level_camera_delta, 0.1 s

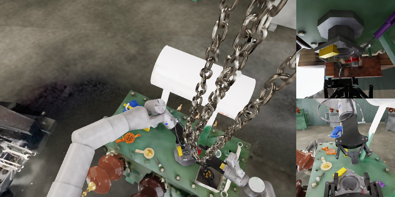R 232 960 289, -78 14 61, 62 0 79, 55. L 194 954 332, 64 66 -40, 54 -1 84, 0. Camera 1107, 0 86 52, 100 0 0

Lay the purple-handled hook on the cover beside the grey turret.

R491496492502504500492 L501499505501496502534
